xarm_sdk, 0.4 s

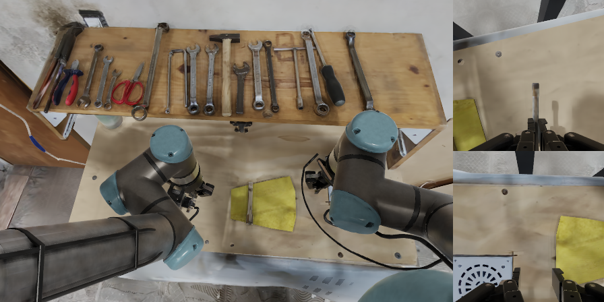R 432 -270 154, 1 0 -100, -2 100 0, 42. L 417 83 94, 0 1 -100, 22 98 1, 8. Camera 171 -71 893, 43 8 -90, 9 -100 -5
right.set_servo_cartesian([432.0, -269.7, 154.1, -179.8, 0.6, -178.8])
right.set_gripper_position(410)
left.set_servo_cartesian([416.5, 83.4, 94.4, 179.7, -0.1, 167.2])
left.set_gripper_position(74)

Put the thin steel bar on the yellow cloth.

right.set_servo_cartesian([431.9, -269.6, 154.0, -179.8, 0.6, -178.9])
right.set_gripper_position(406)
left.set_servo_cartesian([417.2, -41.2, 80.6, 179.7, 0.0, 181.0])
left.set_gripper_position(2)
